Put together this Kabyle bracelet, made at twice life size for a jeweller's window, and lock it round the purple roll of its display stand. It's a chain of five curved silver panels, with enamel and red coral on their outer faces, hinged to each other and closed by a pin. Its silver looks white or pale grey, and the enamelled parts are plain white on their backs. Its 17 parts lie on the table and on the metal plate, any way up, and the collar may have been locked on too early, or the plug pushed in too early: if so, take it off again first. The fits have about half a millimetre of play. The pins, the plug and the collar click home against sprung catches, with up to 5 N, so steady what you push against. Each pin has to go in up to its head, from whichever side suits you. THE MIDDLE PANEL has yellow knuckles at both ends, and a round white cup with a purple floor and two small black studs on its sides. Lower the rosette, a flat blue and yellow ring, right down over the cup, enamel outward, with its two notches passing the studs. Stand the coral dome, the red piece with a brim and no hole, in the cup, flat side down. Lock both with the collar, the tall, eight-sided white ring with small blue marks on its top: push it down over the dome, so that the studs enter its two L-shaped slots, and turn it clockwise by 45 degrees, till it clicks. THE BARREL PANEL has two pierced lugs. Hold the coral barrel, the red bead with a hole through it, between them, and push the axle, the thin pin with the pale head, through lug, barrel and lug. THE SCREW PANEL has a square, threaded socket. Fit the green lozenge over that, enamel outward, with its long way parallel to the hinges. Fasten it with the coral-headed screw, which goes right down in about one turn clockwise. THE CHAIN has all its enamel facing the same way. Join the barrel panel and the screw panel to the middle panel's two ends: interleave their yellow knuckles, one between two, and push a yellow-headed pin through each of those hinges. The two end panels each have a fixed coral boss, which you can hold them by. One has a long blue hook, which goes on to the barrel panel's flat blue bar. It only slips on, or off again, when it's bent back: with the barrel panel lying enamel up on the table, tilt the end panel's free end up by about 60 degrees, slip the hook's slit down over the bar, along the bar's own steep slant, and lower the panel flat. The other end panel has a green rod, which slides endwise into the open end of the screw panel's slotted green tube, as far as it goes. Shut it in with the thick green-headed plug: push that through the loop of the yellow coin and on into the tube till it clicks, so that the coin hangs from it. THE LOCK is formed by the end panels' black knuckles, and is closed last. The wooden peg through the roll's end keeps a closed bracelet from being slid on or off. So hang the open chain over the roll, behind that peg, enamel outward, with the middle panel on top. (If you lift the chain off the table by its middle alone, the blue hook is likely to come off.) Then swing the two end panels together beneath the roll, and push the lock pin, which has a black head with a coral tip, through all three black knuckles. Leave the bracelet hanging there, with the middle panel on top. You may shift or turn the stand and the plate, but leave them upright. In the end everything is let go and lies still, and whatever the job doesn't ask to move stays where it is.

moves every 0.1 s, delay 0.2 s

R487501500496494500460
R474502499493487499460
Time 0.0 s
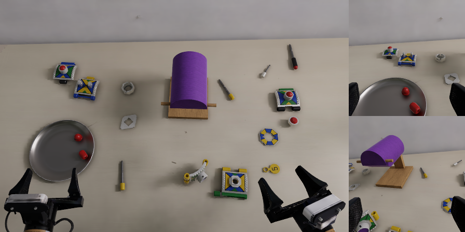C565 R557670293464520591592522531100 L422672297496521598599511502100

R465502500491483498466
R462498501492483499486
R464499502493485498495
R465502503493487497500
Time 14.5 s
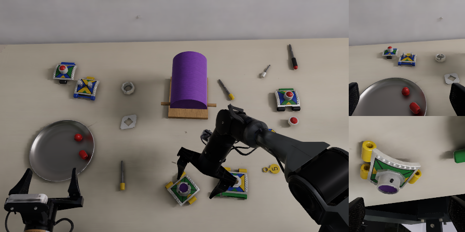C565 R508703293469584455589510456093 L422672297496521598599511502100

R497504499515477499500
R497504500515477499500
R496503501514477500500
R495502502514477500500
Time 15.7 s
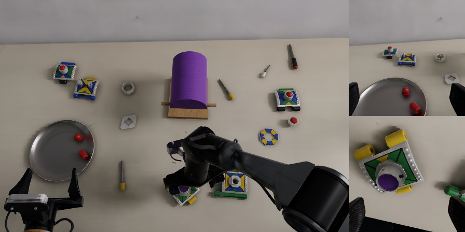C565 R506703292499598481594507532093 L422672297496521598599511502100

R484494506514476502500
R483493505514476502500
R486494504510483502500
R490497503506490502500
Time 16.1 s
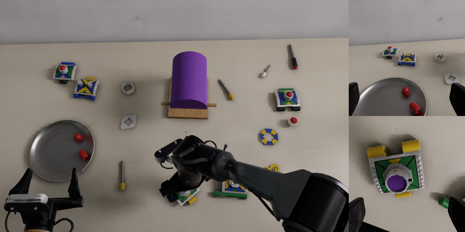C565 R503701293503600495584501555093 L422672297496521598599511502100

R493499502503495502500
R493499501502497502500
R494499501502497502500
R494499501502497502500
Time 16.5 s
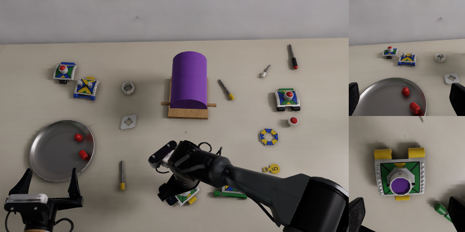C565 R502700294503600499580498560093 L422672297496521598599511502100

R495500501502498502500
R496500500
R498500500
hold
hold
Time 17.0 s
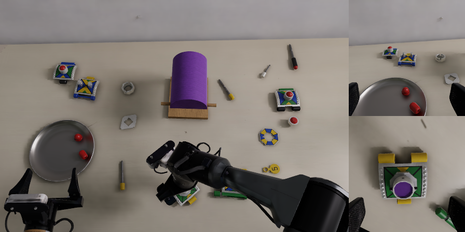C565 R501700294501600501579499562093 L422672297496521598599511502100

hold
R500515499500499500500
R499530499
R499538498499499500500
R501541497499499499500
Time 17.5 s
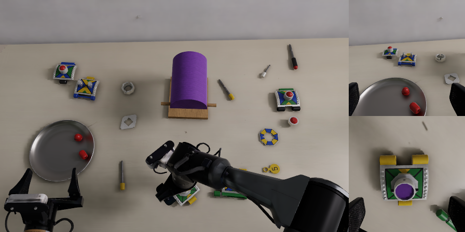C565 R500702294499600502578500562093 L422672297496521598599511502100

R501533497
R502526497
R503516498
R503511498
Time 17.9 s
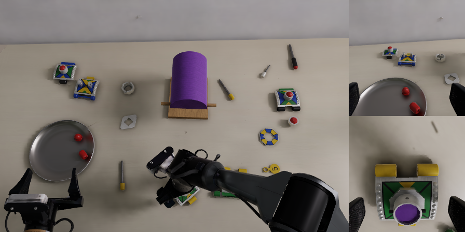C565 R499712294499600502578500563093 L422672297496521598599511502100

R504507497
R504507497
R505507497498500498460
R504506497498500498460
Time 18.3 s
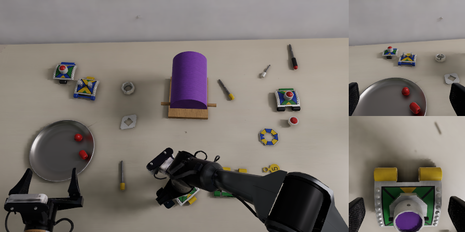C565 R499713294498600502578500563093 L422672297496521598599511502100

R504505498499500499460
R503504498499500499460
R503504498499500499460
R503504498499500499460
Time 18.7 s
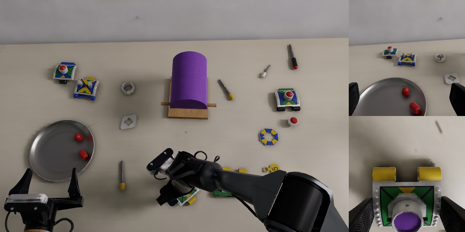C565 R499713294499600502577500563072 L422672297496521598599511502100

R503493498
R503482498
R503471498
R502462499
R498467501
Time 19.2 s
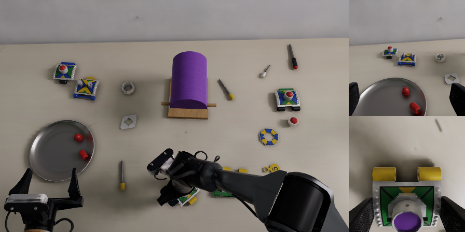C565 R501712293501600501577499564072 L422672297496521598599511502100

R495477502
R495485502
R495488502
R494488503
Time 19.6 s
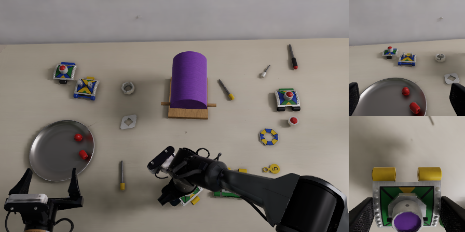C565 R501707293501600501577499564072 L422672297496521598599511502100

R494488503
R495490502
R497494501
R499497500
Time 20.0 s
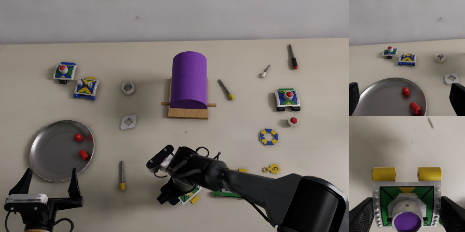C565 R500704294500600501577499564072 L422672297496521598599511502100

hold
hold
hold
hold
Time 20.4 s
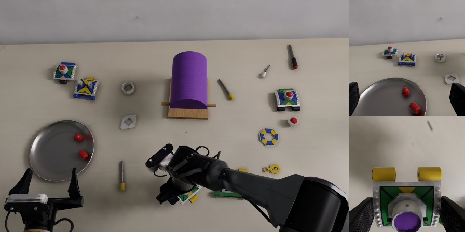C565 R500704294500600502577499564072 L422672297496521598599511502100

R499501505500493500490
R499502511500485500490
R499503515500478499490
R501505517500476498490
R502507516500476498490
R502507516500476498490
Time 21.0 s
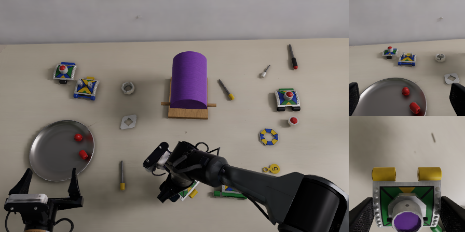C565 R499703297498600502563499578072 L422672297496521598599511502100

R503508517500475498490
R503507518500475498490
R503507518500475498490
R503507518500476498490
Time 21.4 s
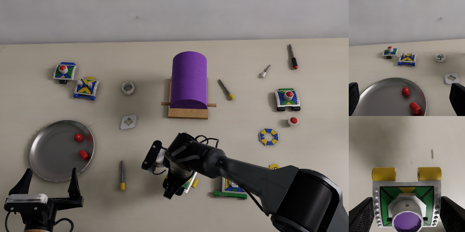C565 R498704302498600502540499592072 L422672297496521598599511502100

R504509517500475498490
R505511517500475498490
R504516513500482498490
R503519509500490499490
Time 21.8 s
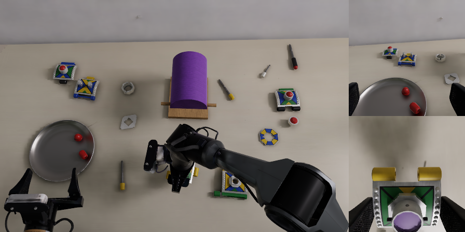C565 R499705307498600502513498599072 L422672297496521598599511502100

R502520505500495499490
R502518505
R503517504
R504517503500498499490
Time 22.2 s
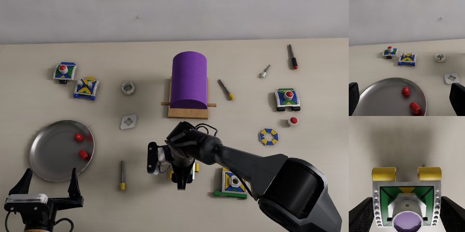C565 R499709309499600501504499600072 L422672297496521598599511502100

R504517502
R505517501
R505516501
R505513500
